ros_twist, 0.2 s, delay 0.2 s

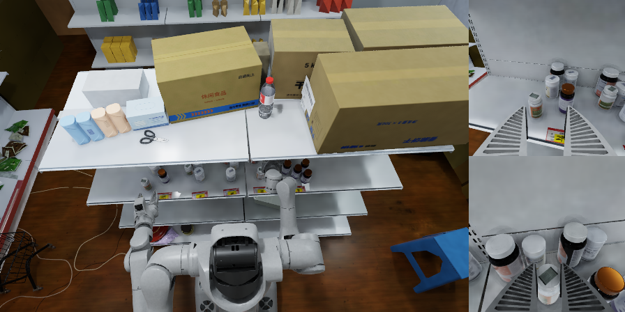R 589 -226 111, 75 -14 -65, -17 -98 1, 38. L 382 417 164, 86 19 -47, 21 -98 0, 62. Camera -159 4 1304, 55 -2 -84, -5 -100 -1

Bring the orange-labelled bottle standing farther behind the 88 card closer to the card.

right_twist: {linear: {x: -0.003, y: 0.001, z: -0.001}, angular: {x: 0.00, y: 0.00, z: 0.00}}
right_gripper: {position: 0.031}
left_twist: {linear: {x: 0.000, y: 0.000, z: 0.000}, angular: {x: 0.00, y: 0.00, z: 0.00}}
left_gripper: {position: 0.062}
